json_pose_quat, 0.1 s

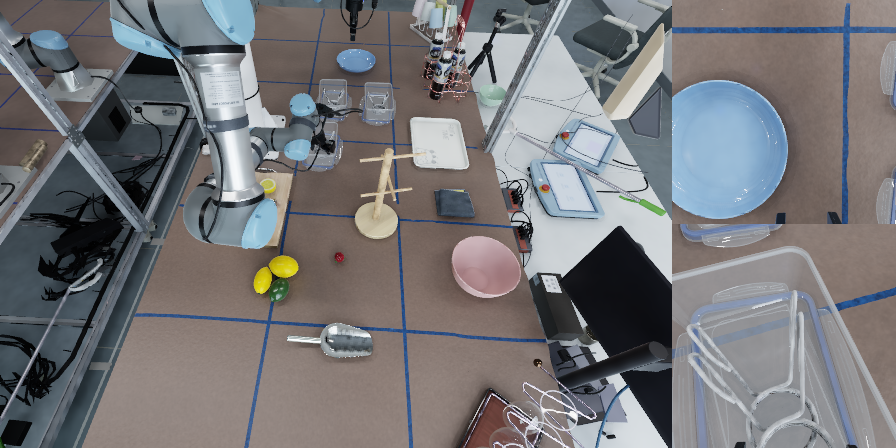R 295 -121 52, 14 34 -93, 93 -37 1, 68. L 400 472 203, 0 0 -100, -1 -100 0, 31. Camera 396 -1134 1002, -2 57 -82, 100 5 1
{"right": {"position": [0.295, -0.121, 0.052], "rotation": [0.104, -0.812, -0.552, -0.159], "gripper": 0.068}, "left": {"position": [0.400, 0.472, 0.203], "rotation": [0.000, 1.000, -0.005, 0.000], "gripper": 0.031}}

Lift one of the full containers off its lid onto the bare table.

{"right": {"position": [0.294, -0.121, 0.051], "rotation": [0.105, -0.810, -0.554, -0.158]}, "left": {"rotation": [0.000, 1.000, -0.006, 0.000]}}
